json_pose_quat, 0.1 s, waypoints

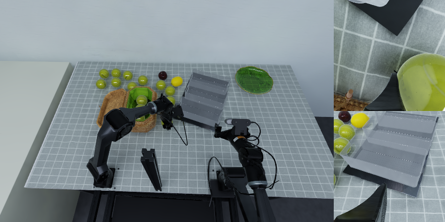R 198 -279 205, 81 8 -58, 4 -99 -9, 93. L 303 4 26, 7 -2 -100, -97 -25 -6, 61. Camera -166 -21 934, 52 2 -86, 3 -100 -1
{"right": {"position": [0.198, -0.279, 0.205], "rotation": [0.050, -0.890, 0.005, -0.454], "gripper": 0.093}, "left": {"position": [0.303, 0.004, 0.026], "rotation": [0.014, -0.791, 0.611, -0.031], "gripper": 0.061}}

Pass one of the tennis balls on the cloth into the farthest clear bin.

{"right": {"position": [0.234, -0.239, 0.234], "rotation": [0.144, -0.915, 0.017, -0.377], "gripper": 0.092}, "left": {"position": [0.303, 0.006, 0.055], "rotation": [0.015, -0.795, 0.605, -0.029], "gripper": 0.030}}
